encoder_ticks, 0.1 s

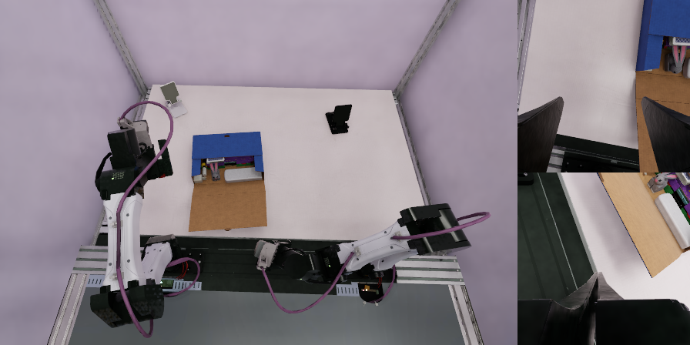R joints 102 75 22 28 40 -9, 45 23 87, 48 81 -33, 85 -34 41, 0. L joints 12 49 57 -52 1 0, 228 352 214, 71 14 -69, 21 -98 1, 83. Camera -187 29 930, 49 1 -87, 3 -100 0
3205,2906,2297,2366,2499,1951,0,2186,2603,2700,1456,2064,2044,83

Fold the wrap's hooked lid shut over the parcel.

3195,2915,2311,2369,2493,1949,0,2191,2595,2711,1485,2057,2040,84
